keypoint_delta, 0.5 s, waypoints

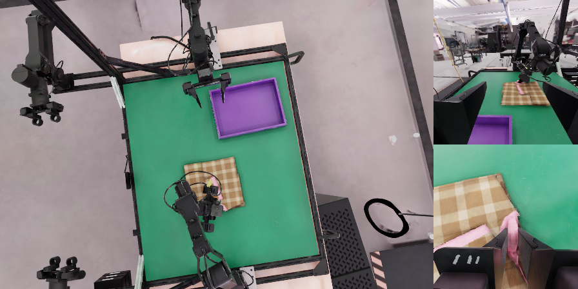R -12 1189 -119, 54 84 -8, -11 -2 -99, 12. L -33 1005 277, 23 -2 -97, -97 3 -23, 79. Camera 1214, -1 99 12, 100 1 0

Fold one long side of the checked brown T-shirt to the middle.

R515492481502497499508498522 L500500500501501500501501500
